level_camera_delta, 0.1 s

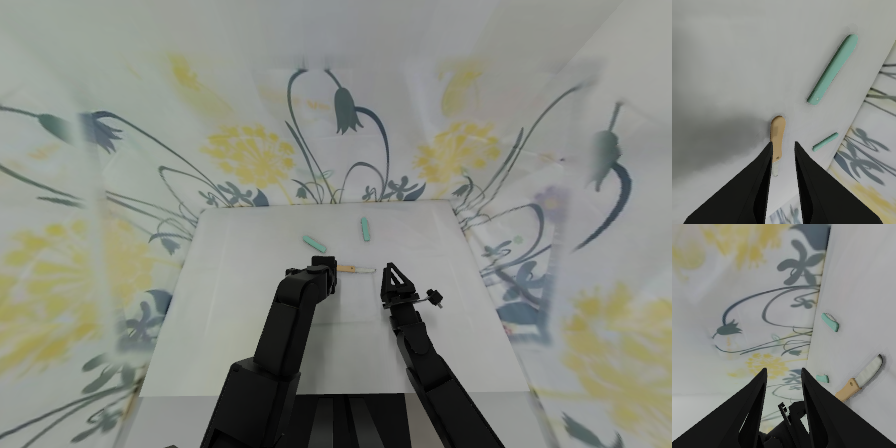R 148 503 143, -17 3 98, 1 100 -3, 38. L -16 594 175, 17 86 49, -1 -49 87, 24. Base. Camera 641, 1 87 49, 100 -1 0

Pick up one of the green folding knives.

R500500500500500500501 L490485495501501502502 B500500500
